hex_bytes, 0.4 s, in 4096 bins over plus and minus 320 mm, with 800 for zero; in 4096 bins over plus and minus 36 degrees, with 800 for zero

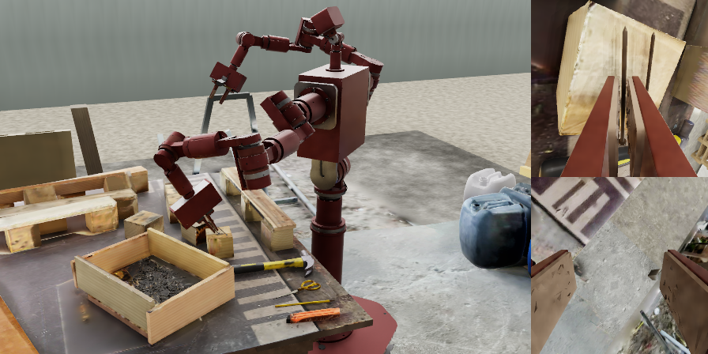R -210 508 2378, -48 85 -21, -81 -34 48, 46. L -162 737 1563, 44 86 25, 74 -50 44, 3. Base. Camera 830, 0 34 94, 100 0 0

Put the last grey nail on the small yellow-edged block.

80080080080080080064B8027F680A808801800FFF800800800
